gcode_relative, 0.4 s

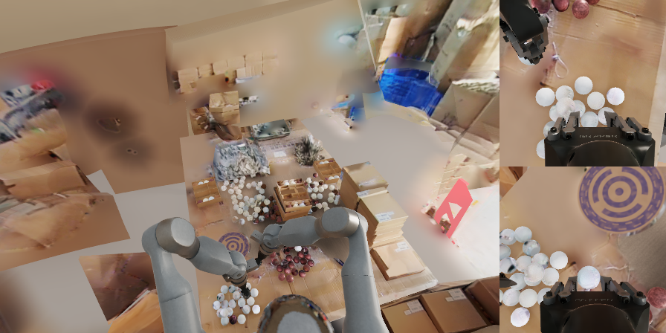R 448 28 80, -2 27 -96, 81 -56 -18, 36. L 316 86 94, -6 -13 -99, -93 -35 11, 41. Camera -51 68 1310, 70 -4 -71, -8 -100 -2

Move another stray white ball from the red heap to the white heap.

T1 G91 G1 X-6.6 Y21.5 Z0.3 A1.6 B0.2 C-1.5 S25.2
T2 G91 G1 X-17.7 Y14.4 Z0.8 A1.3 B-1.0 C-5.5 S41.0
